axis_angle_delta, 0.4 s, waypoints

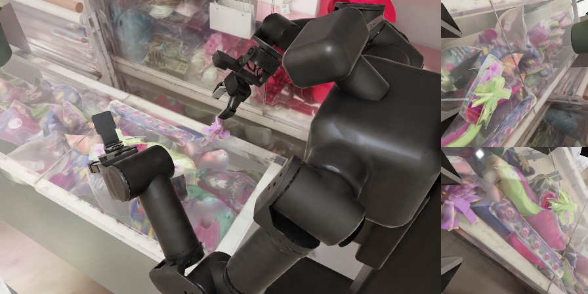R 423 -179 87, 48 42 -77, 67 -75 1, 88. L 553 157 114, 67 -39 -63, -51 -86 -1, 85. Camera -37 596 914, 33 -58 -75, -87 -50 0

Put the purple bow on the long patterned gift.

right position: -2.6 0.0 -0.7; rotation: -0.25 0.30 0.92 4.7; gripper: 8.8
left position: -1.5 1.8 0.0; rotation: -0.23 -0.28 0.93 5.1; gripper: 8.6
